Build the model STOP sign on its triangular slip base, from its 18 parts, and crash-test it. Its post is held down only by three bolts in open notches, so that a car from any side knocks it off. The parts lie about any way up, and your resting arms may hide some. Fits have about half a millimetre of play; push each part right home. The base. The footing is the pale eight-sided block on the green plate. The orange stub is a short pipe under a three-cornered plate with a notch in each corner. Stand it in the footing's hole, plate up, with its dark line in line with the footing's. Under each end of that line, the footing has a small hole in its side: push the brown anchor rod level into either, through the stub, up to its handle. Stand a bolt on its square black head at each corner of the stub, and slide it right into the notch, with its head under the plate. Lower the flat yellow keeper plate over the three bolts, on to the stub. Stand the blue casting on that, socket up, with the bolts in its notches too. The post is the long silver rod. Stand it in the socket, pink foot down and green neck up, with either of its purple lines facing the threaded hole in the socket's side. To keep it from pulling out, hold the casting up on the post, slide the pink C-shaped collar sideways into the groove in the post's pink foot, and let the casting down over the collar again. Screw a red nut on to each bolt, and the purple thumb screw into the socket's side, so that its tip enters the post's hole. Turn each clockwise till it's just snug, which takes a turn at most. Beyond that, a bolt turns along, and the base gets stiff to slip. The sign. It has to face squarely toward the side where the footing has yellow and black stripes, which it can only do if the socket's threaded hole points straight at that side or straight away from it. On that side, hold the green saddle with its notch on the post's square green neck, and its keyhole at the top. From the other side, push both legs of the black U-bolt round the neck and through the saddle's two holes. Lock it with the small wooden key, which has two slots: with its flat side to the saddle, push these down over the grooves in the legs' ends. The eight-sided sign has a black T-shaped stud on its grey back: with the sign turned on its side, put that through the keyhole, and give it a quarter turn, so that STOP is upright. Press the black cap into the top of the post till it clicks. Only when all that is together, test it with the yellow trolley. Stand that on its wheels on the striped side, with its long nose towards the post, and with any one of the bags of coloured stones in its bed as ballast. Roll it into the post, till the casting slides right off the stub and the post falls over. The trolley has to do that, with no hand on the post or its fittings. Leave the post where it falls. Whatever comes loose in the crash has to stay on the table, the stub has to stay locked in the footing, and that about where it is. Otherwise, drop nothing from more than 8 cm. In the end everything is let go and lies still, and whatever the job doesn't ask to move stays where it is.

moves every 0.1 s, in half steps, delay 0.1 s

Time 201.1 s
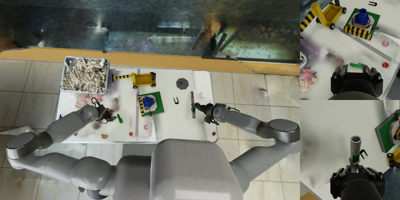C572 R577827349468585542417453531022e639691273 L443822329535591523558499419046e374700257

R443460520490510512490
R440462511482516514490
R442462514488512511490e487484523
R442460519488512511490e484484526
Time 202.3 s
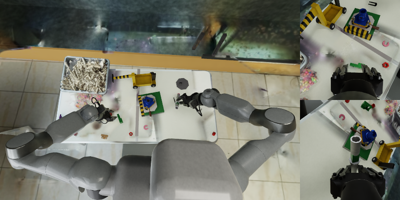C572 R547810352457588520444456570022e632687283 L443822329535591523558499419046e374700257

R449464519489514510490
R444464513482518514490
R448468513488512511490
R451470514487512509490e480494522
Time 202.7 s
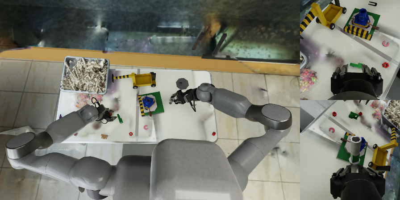C572 R537804353451586515456461581022e629687287 L443822329535591523558499419046e374700257

R442466510481516512490
R451466514489512510490
R450466517488512511490
R443464511482516514490
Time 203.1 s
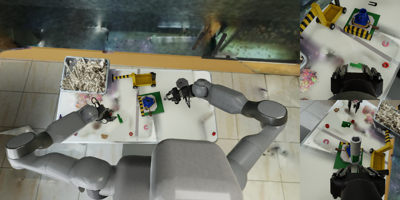C572 R528800354447584510466468589022e625687291 L443822329535591523558499419046e374700257

R450468512488512511490
R450470508485512510490
R442466510480516513490
R449468511488512511490
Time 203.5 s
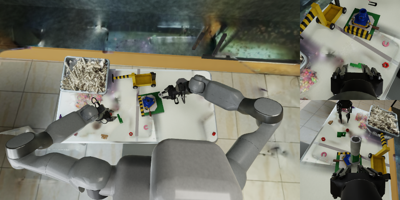C572 R518794355441580505478479595022e622688294 L443822329535591523558499419046e374700257

R449470511488512511490
R444468509481516512490
R451470510486512512490
R457474509489510510490
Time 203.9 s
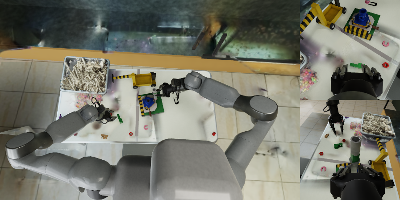C572 R508789356435576501489489599022e618690297 L443822329535591523558499419046e374700257

R461480507488512508490e484498513
R461480507488510508490e482498514
R471484508491508505490
R482496509497506504490
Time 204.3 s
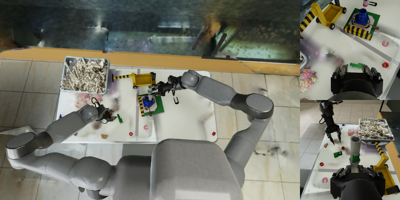C572 R501786357431572500497497600022e616691299 L443822329535591523558499419046e374700257

R489506506
R495512503498502501490
R496512505
R496512505
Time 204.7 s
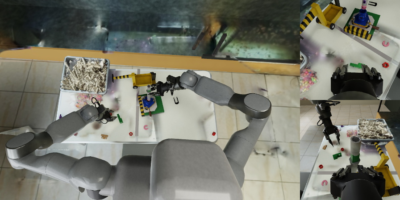C572 R499787357430571500499499600022e614692300 L443822329535591523558499419046e374700257

R495512503
R497510504
R497504504
R500500504
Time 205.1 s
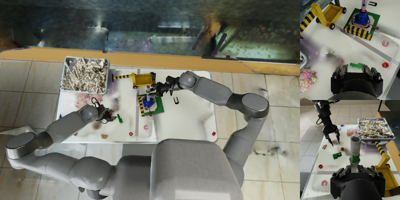C572 R498790357430571500499499600022e613694301 L443822329535591523558499419046e374700257

R500498504
R500498504
R500498504
R500498504
R499498503
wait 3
R501502502
R503506501
R503510501
R502514499
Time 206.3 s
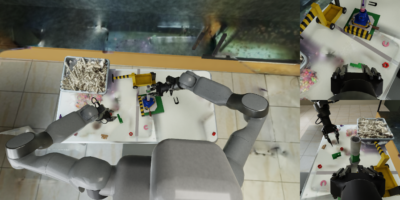C572 R498790358430571500499498600022e613694301 L443822329535591523558499419046e374700257

R499516498
R501520497
R500500500500500500490
R500500500
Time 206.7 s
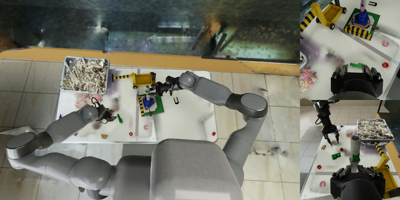C572 R497790358429570500498498600022e613695301 L443822329535591523558499419046e374700257

hold
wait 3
R502500499
hold
hold
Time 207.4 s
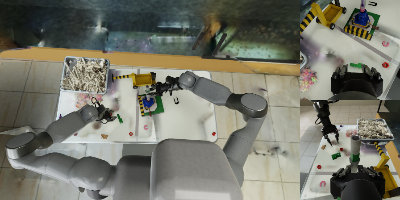C572 R497790358429571501499498600022e613694301 L443822329535591523558499419046e374700257

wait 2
R502502499499500503490
R503504496
R503506496500502504490
R504506495
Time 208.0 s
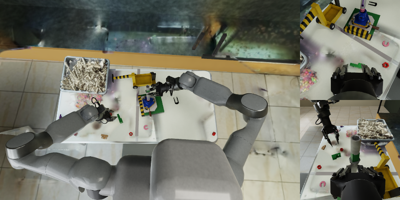C572 R498790358428570501499498600022e613695301 L443822329535591523558499419046e374700257

R504508495497502504490
R503510494
R502516495
R500500500
